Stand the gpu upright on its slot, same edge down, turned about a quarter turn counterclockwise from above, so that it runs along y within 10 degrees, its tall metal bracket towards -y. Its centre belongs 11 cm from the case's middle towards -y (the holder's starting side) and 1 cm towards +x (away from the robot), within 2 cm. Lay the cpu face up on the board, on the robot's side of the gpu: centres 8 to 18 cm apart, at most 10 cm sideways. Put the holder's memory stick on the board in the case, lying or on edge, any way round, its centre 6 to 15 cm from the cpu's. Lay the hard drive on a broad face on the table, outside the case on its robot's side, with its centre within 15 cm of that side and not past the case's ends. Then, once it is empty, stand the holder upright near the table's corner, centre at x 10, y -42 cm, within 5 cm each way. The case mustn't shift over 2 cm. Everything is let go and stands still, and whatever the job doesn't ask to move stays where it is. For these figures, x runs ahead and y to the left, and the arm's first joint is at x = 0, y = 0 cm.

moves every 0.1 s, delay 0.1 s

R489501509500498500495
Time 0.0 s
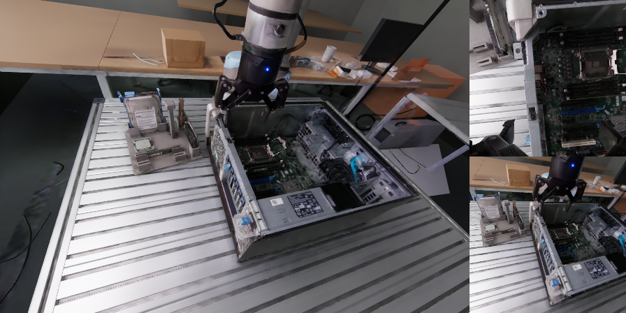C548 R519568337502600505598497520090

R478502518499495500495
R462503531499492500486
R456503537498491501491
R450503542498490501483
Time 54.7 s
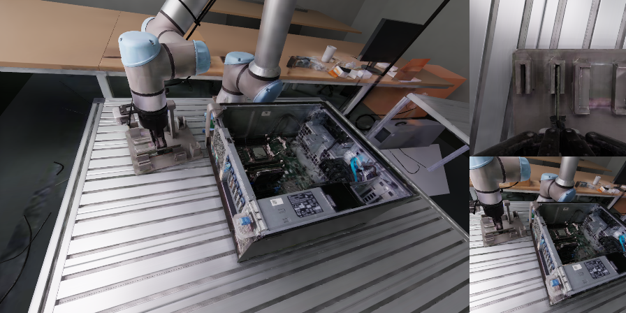C548 R461618352500600500452500588002

R503446500
R507437502
R514429503
R518430504500502500499
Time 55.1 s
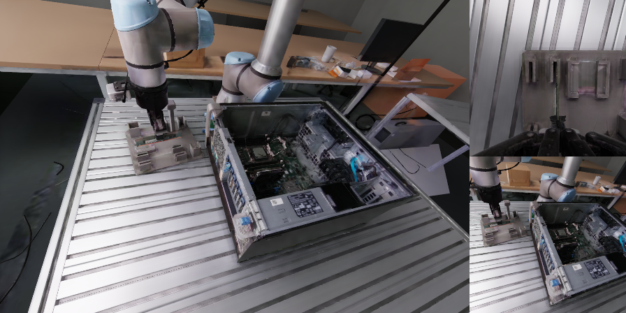C548 R462599352500600500452500588002

R530435504501507500499
R538440503502513500499
R553455501503521499499
R561466500504527499499
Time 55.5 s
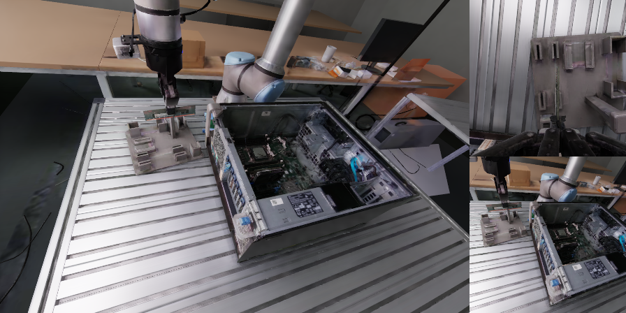C548 R474577354501600502462499592002

R569483498505532498499
R571490497506534498499
R572498497506535498499
R573498497506535498499
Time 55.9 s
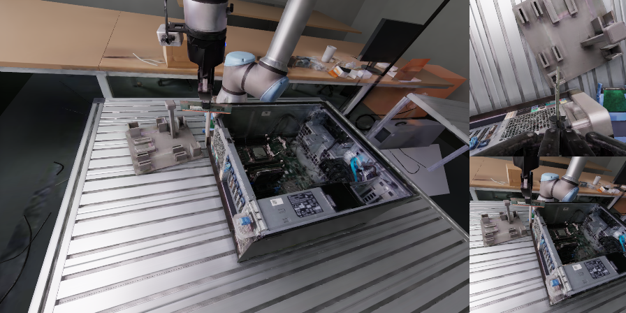C548 R498570353506600507500493600002

R573498497506535498499
R573498497506536497499
R573499497506536498499
R573499497506536498499
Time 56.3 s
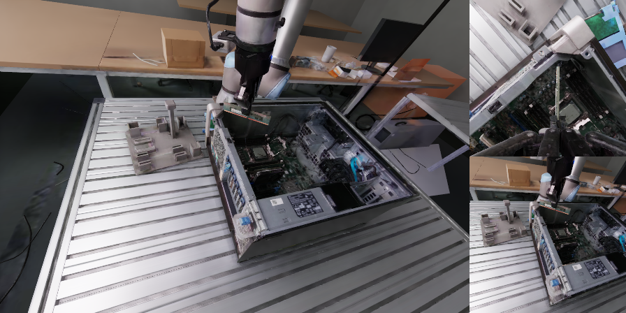C548 R524569352513599511543484589002

R573499497506535498499
R573500496505535497499
R572507496505534498499
R571513497506534498499
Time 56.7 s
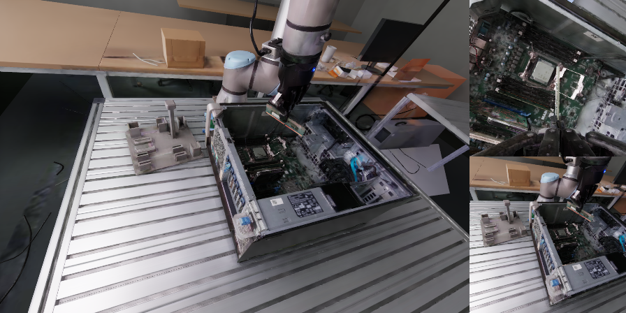C548 R551569351521597511576477561002

R561532500505528498499
R551546501504523498499
R530563503502512499499
R517568503501506500499
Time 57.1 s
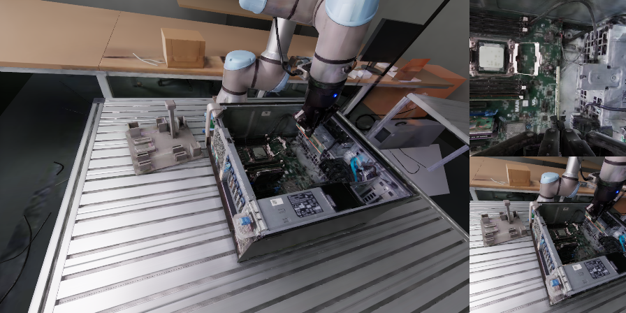C548 R572581350526596508591473531002

R504566503
R501560501
R497546500
R495536499
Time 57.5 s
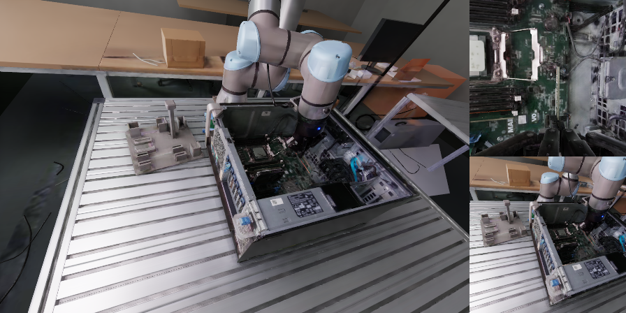C548 R574604351526596508592473528002

R496523499
R498518499
R500509500
R500504500
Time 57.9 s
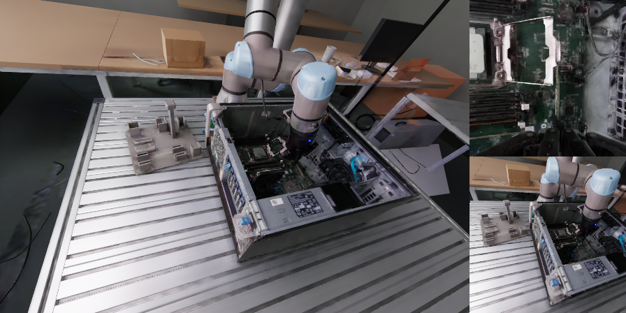C548 R573612350526596508592473528002

hold
hold
R500501500500499500519
R500500500500500500519
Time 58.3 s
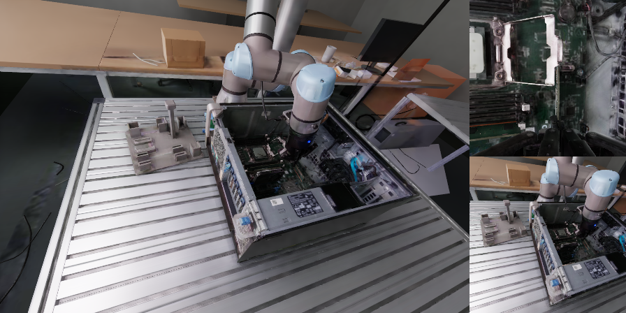C548 R573613350526596508592473528002

R500500500500500500518
hold
R497489499500500500508
R494479498500500501508
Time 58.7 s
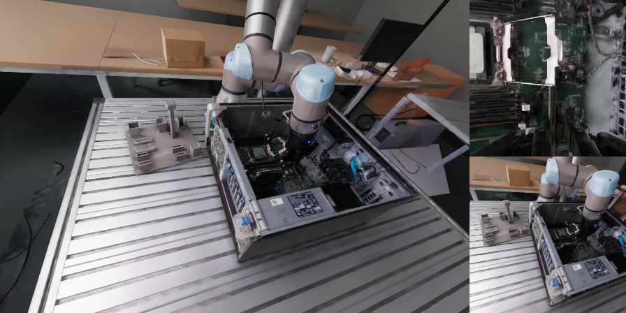C548 R573613351526596508592473528021

R490460491498500507520
R489451486496500513513
R489449484495500516521
R491457486495500514509
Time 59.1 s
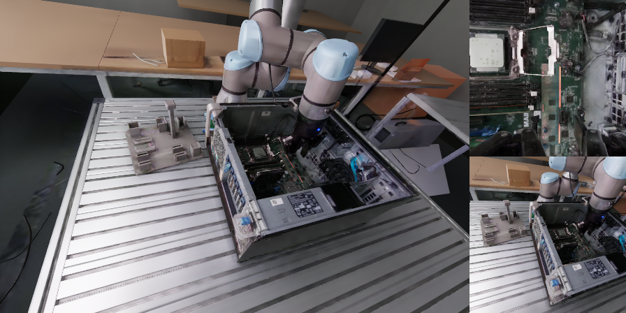C548 R569599347516598505594483529042

R495475492497500508508
R498489496498500503500
hold
hold
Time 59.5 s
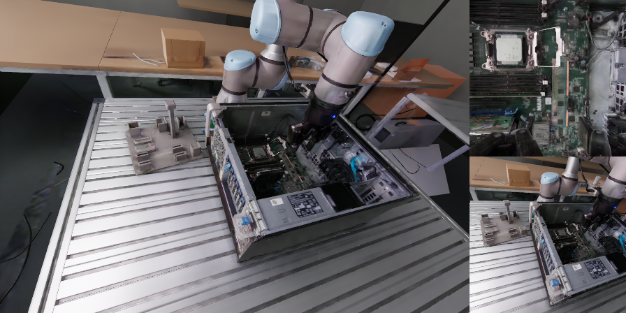C548 R568591345507600502595493529051

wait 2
R494486498
R487472497
R470458500500499500500
R458456504500498501500
R444468514500497501500
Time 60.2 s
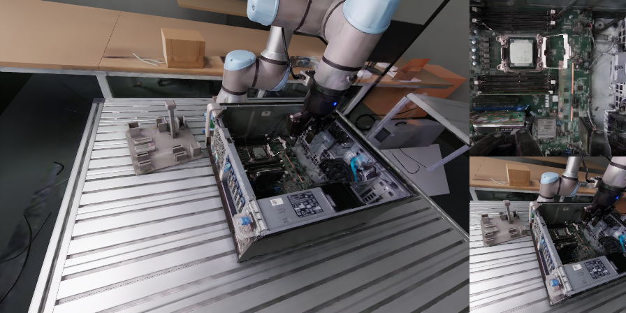C548 R561581345507600502595493530051

R438481520499496502500
R434495527499496501500
R434498528499495502500
R434501530500496501505
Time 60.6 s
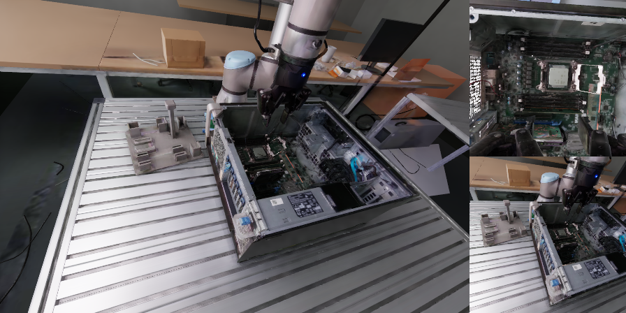C548 R539574352505600501594495534051

R434501530500495502505
R435501529500496501506
R435500529500495502500
R435500529500496501500
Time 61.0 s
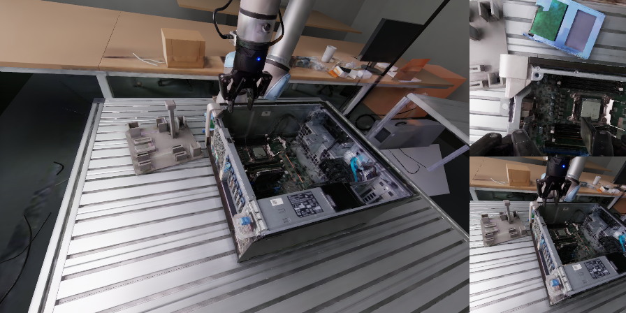C548 R515574363503600501592497540056

R434501530499495502500
R435501529499496501500
R434501529499496502500
R434502520500497501500
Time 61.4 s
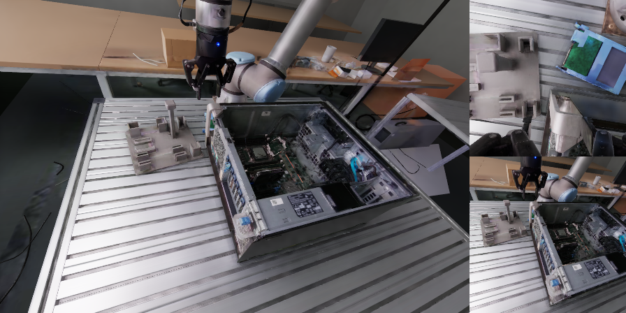C548 R492574373501600500589499545057

R433504513500497501500
R444504500
R455503495
R477502493
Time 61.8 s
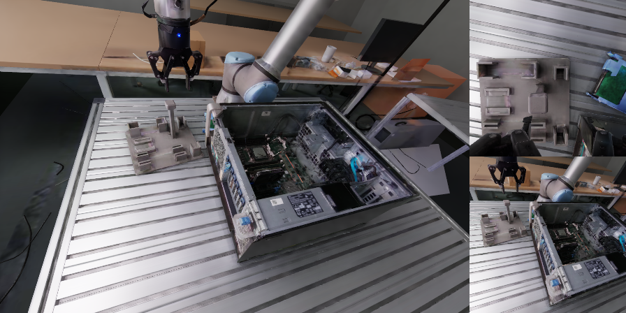C548 R470576377500600500588500547057

R489501498
hold
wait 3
R499510501
R499520502
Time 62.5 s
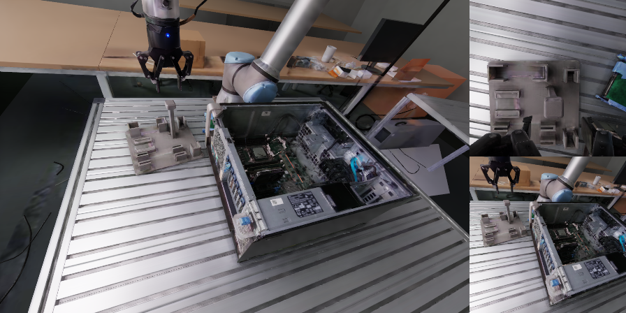C548 R465576376500600500588500547057

R499533503500500500495
R499536503500500500495
R500534502500500500492
R500529501
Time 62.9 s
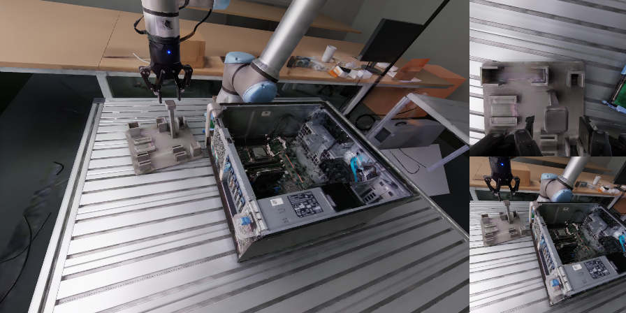C548 R465587377500600500588500547052

R500519500
R501513500
R501505501500500500460
R501503501500500500460
